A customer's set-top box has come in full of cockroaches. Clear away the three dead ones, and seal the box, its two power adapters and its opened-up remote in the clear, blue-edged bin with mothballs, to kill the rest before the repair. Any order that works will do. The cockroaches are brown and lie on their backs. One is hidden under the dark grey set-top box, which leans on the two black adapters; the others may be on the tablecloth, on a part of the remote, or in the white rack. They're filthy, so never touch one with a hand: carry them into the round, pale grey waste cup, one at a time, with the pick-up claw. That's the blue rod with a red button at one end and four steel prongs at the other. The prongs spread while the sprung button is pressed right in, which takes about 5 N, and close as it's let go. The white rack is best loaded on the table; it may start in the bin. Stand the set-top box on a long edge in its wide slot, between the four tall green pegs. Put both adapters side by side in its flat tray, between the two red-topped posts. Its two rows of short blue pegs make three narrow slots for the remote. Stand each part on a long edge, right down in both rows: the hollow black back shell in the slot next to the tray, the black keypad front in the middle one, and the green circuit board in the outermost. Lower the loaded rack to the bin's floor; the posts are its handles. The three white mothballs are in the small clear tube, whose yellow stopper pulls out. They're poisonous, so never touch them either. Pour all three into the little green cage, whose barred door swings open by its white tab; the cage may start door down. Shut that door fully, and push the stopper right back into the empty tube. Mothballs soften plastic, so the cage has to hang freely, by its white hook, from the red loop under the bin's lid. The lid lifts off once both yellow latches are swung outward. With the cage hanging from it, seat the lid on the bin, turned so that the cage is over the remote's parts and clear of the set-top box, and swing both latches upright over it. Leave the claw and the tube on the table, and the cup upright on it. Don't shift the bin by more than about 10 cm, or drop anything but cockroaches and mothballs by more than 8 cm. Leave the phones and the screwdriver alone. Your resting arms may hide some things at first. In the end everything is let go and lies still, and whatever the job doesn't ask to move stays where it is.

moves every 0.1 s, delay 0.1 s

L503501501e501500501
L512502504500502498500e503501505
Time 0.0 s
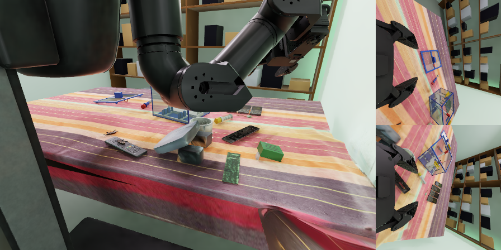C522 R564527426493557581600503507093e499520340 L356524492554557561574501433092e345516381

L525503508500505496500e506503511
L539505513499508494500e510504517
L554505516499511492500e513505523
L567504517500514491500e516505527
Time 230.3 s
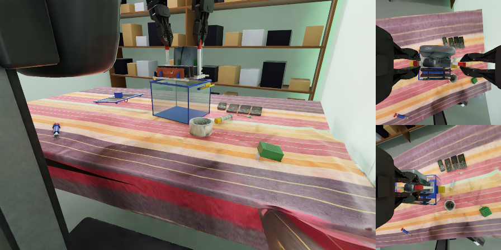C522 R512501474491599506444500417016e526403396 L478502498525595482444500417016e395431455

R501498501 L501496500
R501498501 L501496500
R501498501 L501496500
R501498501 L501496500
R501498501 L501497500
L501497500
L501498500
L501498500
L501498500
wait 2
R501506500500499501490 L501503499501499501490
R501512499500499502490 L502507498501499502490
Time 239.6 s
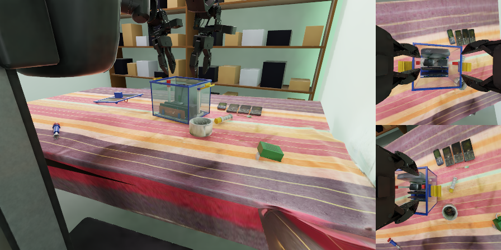C522 R513535473490599506444499417080e530419404 L478534497524596484444500417035e397452456

R500499502
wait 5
R515507484496507501500e509504494
R546523444486522503500e526514482
R564535408477534505500e539523472
R550531415479529505500e532521474
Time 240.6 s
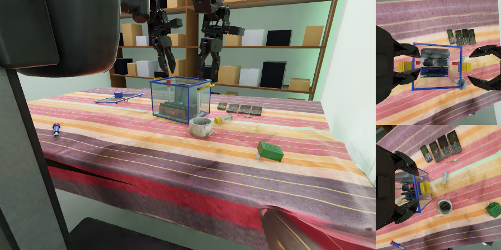C522 R524540460487599496429488431080e534422401 L478534497524596484444500417035e397452456

R519514459491513503500e515511487
R503503492498503501500
hold
hold
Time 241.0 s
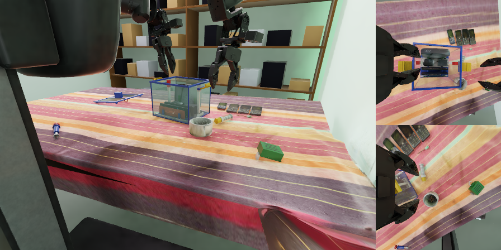C522 R533545444482597485418477447080e542426395 L478534497524596484444500417035e397452456

hold
R526517470494511499500e511512490
R578551392479536497500e531537468
R568545403481531497500e526532472
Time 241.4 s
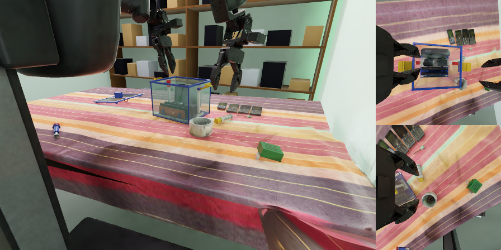C522 R540549436481596482412475459080e544429393 L478534497524596484444500417035e397452456

R568546360474536496500e526538462
R547532371477534497500e521533463
R537523398482522496500e515523472
R504505477496505499500
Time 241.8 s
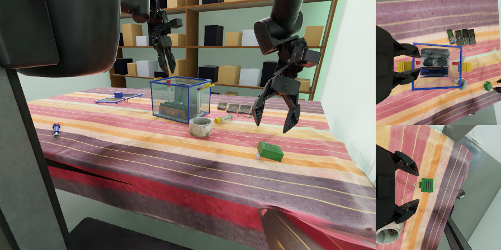C522 R565565385473588462404476512080e554443380 L478534497524596484444500417035e397452456

R499500505
hold
hold
hold
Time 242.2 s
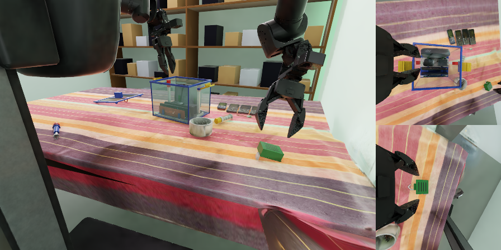C522 R566566383473588461404476514080e554444379 L478534497524596484444500417035e397452456

hold
R499506500
R498512499
R498515498
R498515498
R498513498
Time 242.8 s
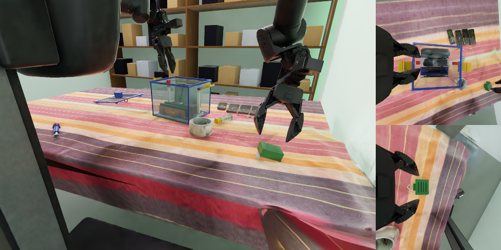C522 R565570383472588461404476515080e554447380 L478534497524596484444500417035e397452456

R497513496
R497513495
R496513494
R497510496
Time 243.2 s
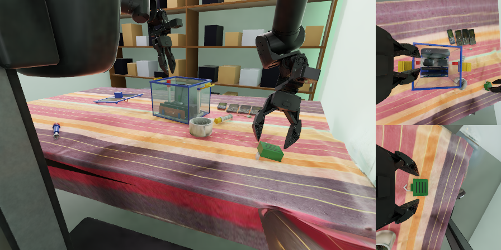C522 R564576382472588461404476515080e554450380 L478534497524596484444500417035e397452456

R497507497
R498507498
R499504498500501500493
R500502499500501500493
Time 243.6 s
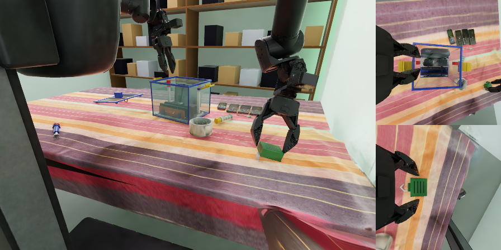C522 R563578380472588461404476515079e553452380 L478534497524596484444500417035e397452456

R501500500500500500486
R500500499500500500486
R500500500500500500486
R500500500500500500486
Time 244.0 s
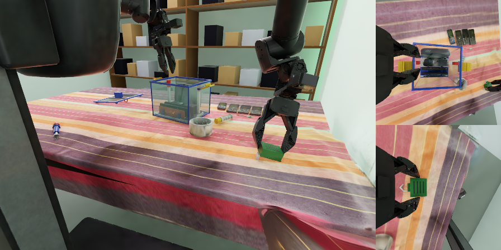C522 R563579380472588461404476515065e553452380 L478534497524596484444500417035e397452456

R500500500500500500486
R500500500500500500493
R500500500500500500493
R500494500500500500493
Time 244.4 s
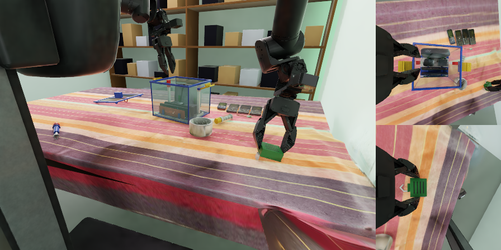C522 R563579380472588461404476515062e553452380 L478534497524596484444500417035e397452456

R500488500
R501485500
R502486499
R501486499
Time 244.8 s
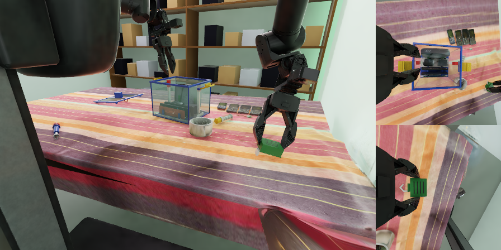C522 R562575381472588462404476515062e554449379 L478534497524596484444500417035e397452456

R501485499
R501484500
R501486500
R501492500
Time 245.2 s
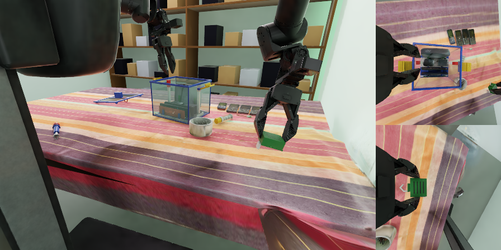C522 R562569381472588461404476515062e555445377 L478534497524596484444500417035e397452456

R501497499
R501500498
R501500498
R501500498
R501500498
R501500498
hold
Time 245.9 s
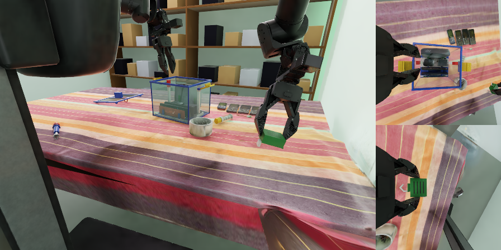C522 R563568381472588462404476515062e556444376 L478534497524596484444500417035e397452456

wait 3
R489502503502500503490e501501497
R459508511507502513490e503504490
R420510524514505525490e506508482
R388500534519508534490e507511473
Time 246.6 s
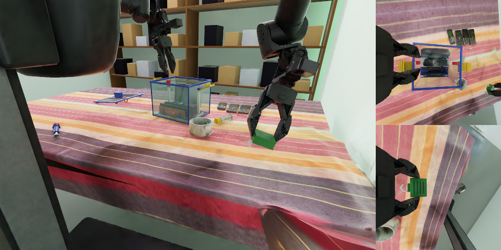C522 R552569384460586469408463515062e557445372 L478534497524596484444500417035e397452456

R372477544524511541490e508513466
R371448553528512545490e507512461
R386421554529513544490e505511459
R409401551530514541490e503509459
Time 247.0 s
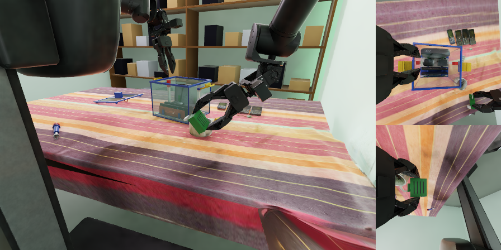C522 R502556403416553505447416504062e559450359 L478534497524596484444500417035e397452456

R436394542529513537490e500507461
R460401529525511531490e499505466
R478420519519509522490e498503474
R490451509511506513490e498501483
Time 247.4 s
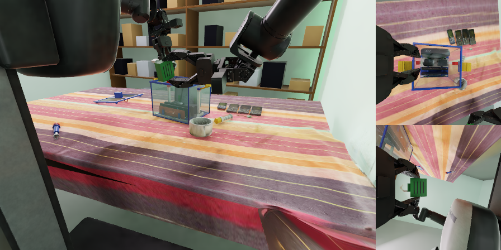C522 R478516419405501532490404474062e560452345 L478534497524596484444500417035e397452456

R496479503504502505490e499501494
R499495501
R500498501
hold
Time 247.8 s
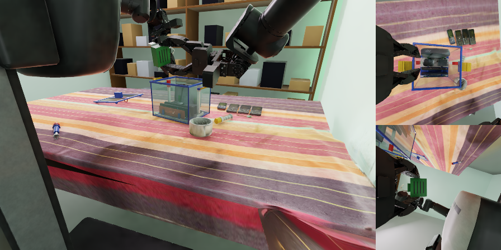C522 R476508420406492534497405468062e559452341 L478534497524596484444500417035e397452457

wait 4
L500499500e499499500
L501496498501503498500e494496502
L501493495502506496500e487492504
L500490491502508495500e481488505
L499488484502510493500e476485506
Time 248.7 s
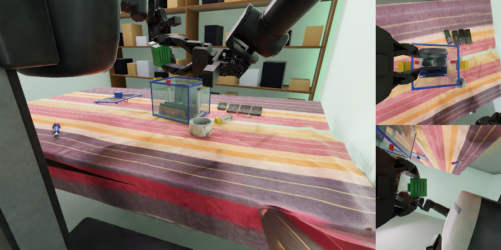C522 R476507420407491535497405468062e559452341 L479532495527595484440503420035e393450457

L497486477502511492500e469481506
L493486468501512491500e465480505
L491484459499512490500e462479503
L488483450496511489500e460478500
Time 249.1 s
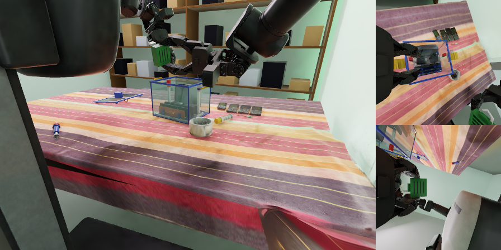C522 R476507420407491535497405468062e559452341 L479525484537591480429513430035e381443459

L486480442494510487500e458479497
L484478435492508487500e457480495
L483475431490507487500e458482492
L483471430489505487500e461485490
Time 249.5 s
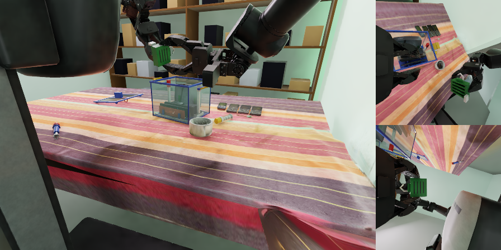C522 R476507420407491535497405468062e559452341 L475516460550580466424521438035e365435458

L484469433488503487500e463487489
L486467437488502488500e467490488
L487469445489501490500e472493489
L490472455490501491500e477495490
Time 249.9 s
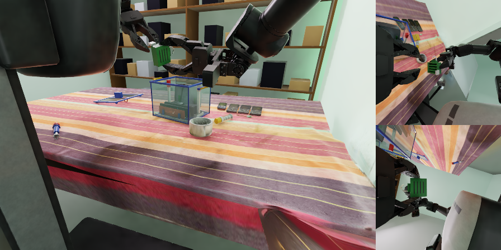C522 R476507420407491535497405468062e559452341 L470503434562563452426525437035e351430454

L492478467492500493500e483497492
L495488481495500497500e490498495
L497495492e496499498
L499499498
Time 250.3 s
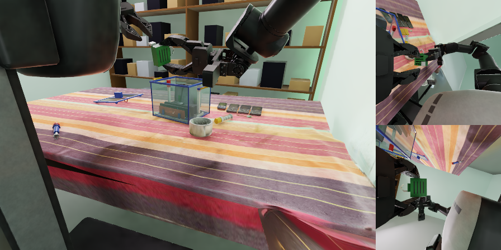C522 R476507420407491535497405468062e559452341 L468496422566553447428524435035e345429451

hold
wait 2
L504504497
L508507493500500499500
L509509490
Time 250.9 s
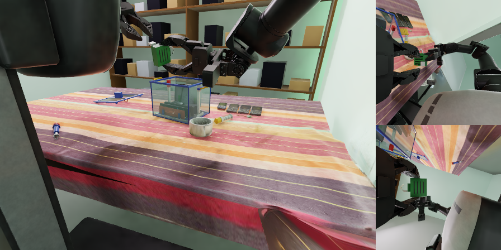C522 R476507420407491535497405468062e559452341 L469496422567552447428525435035e346429451

L509509490499500499500
L509508490
L507506492
L506504494
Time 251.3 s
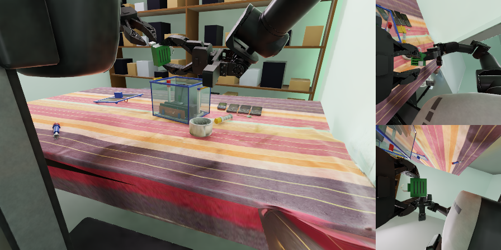C522 R476507420407491535497405468062e559452341 L472499418567551447429525434035e349431453

L503503497500500500495
L502501498500500500495
L501501500500500500492
L501500499500500500492
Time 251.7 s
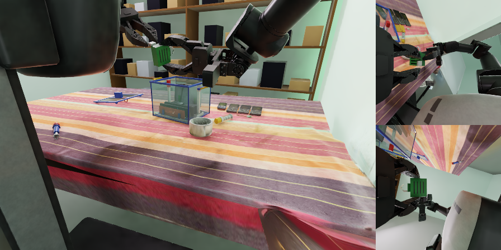C522 R476507420407491535497405468062e559452341 L473500417567551447429525434031e351431454

L501500499500500500492
L501500500500500500492
L501500500500500500492
L501500499500500500492
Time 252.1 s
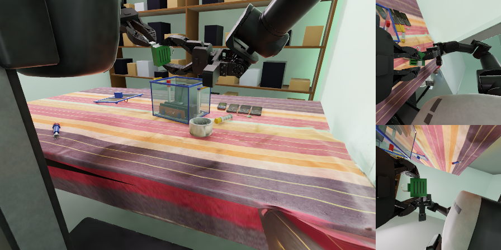C522 R476507420407491535497405468062e559452341 L473500417567551447429525434022e351431454

L501500499500501499492
L501500500500501499492
L500500500500500500495
L500500499500500500495
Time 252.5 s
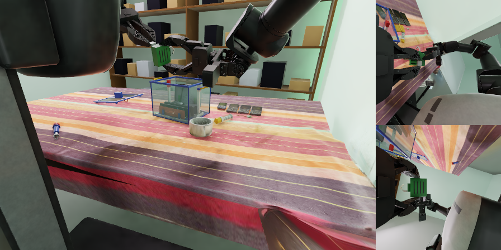C522 R476507420407492535497405468062e559452341 L473500417567551446429525434018e351431454

L499500501501500500506
L498500503
L497500504
L497500505
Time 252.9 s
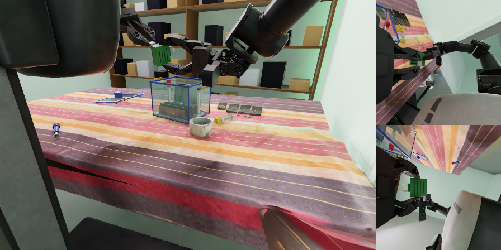C522 R476507420407491535497405468062e559452341 L473500417567551446429525435018e350431454

L494502508
L491503511
L492503510
L493505511
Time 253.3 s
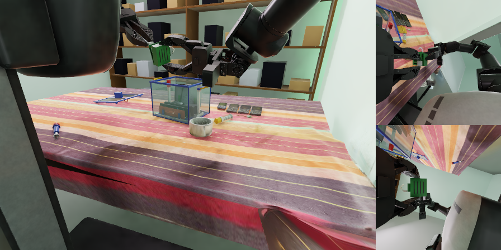C522 R476507420407491534497405468062e559452341 L470500420567551446429526435018e348432453

L492506512
L493506510
L494507510495501497500
L494508509492503493500
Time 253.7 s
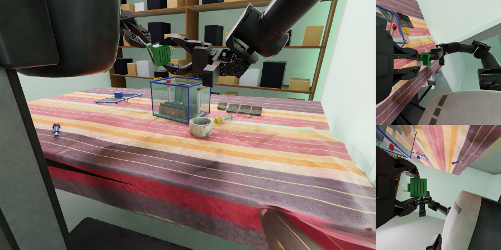C522 R476507420407491535497405468062e559452341 L468501424568550445428526435018e346434452

L494510510491502493500
L495510509490502493500
L496510508489503492500
L498508505493502495500
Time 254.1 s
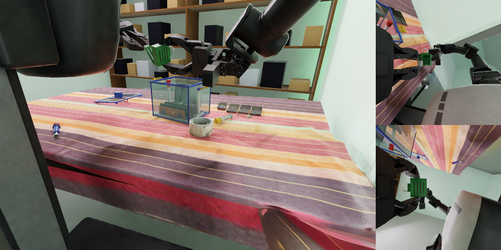C522 R476507420407491535497405468062e559452341 L466503427570534437429526435018e346444453

L499507504494502495500
L499505504493503493500
L499507504493502494500
L499506503494502495500
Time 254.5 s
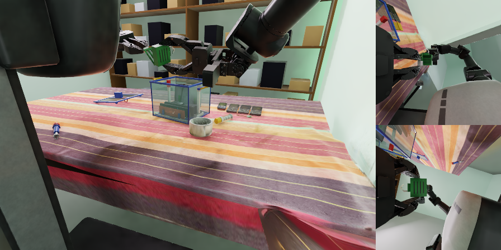C522 R476507420407491535497405468062e559452341 L465505428570521432429525435018e349453455

L500506503494502495500
L500506503494502495500
L500505502495501496500
L500505501496501496500
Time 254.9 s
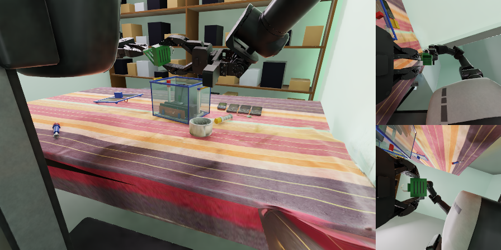C522 R476507420407492535497405468062e559452341 L464507429569510429429525435018e353461455

L500505502495502496500
L500506502495502495500
L500506502495502495500
L501504501496501497500
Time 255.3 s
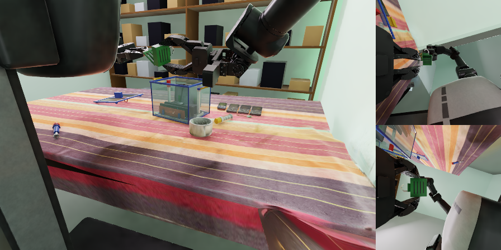C522 R476507420407491535497405468062e559452341 L464508430568500426429525435018e356468454

L501504501497501497500
L501504501496502496500
L501505501496501496500
L501505501495501496500
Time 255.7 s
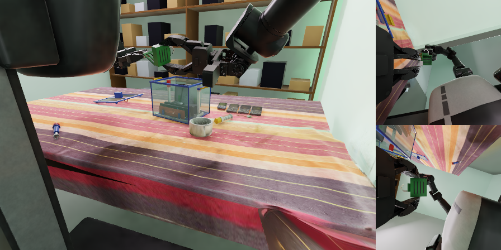C522 R476507420407492535497405468062e559452341 L464509431566493425429525435018e360474453

L501505501495502496500
L501505501496502496500
L501503500498501498500
L501502499
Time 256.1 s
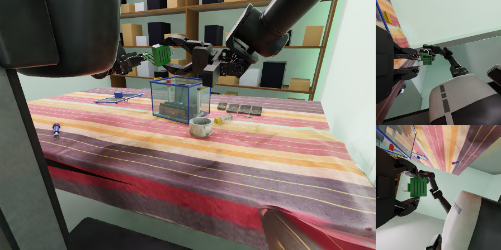C522 R476507420407492535497405468062e559452341 L464510431564485424429525435018e363480451

hold
hold
L501501499500500500490
hold
hold
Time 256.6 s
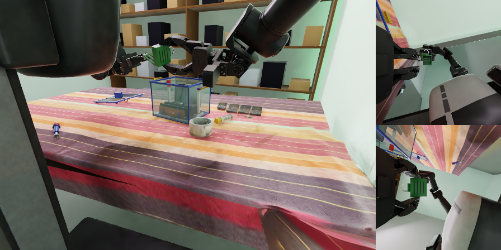C522 R477507420407492535497405468062e559452341 L464511431564485425429525435018e364480451

hold
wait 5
R500500500501500501519
R500500500501500501519
R500501500500500500515
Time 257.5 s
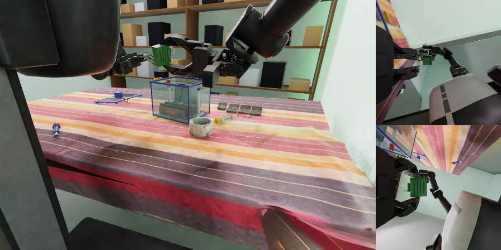C522 R476507420407490534498406467074e559452342 L464511431564485424429525435018e364480451

R501503500499500499506
R501502500
R501502500
R501502501
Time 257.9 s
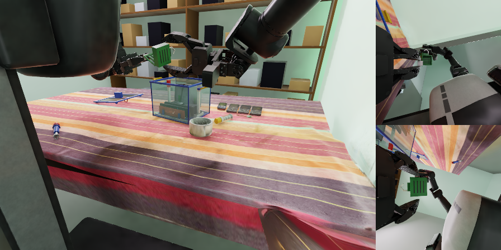C522 R476507420407490534498405468080e559452342 L464511431564485424429525435018e364480451

R501502501
R501502501
R501502501
R501502501
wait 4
R512502496e499500495
R537504487501500500500e498500484
R558506479e496500476
R552507482e496500479
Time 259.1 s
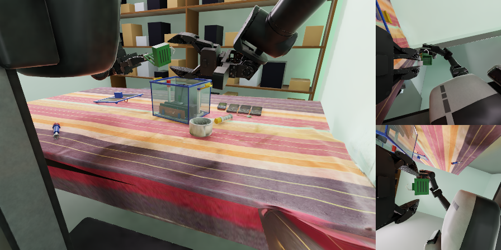C522 R486508416406490533498406467080e559452339 L464511431564485424429525435018e364480451

R525505492e498500490
R506501498
hold
hold
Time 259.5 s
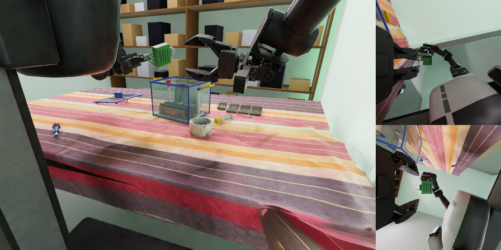C522 R495509414407491535497406467080e558452335 L464511431564485424429525435018e364480451

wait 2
L501500499e500499500
L503501495499501502490e500498501
L505503488499504505490e501496502
L507506481499506508490e502494503
L509507477500507510490e503492504
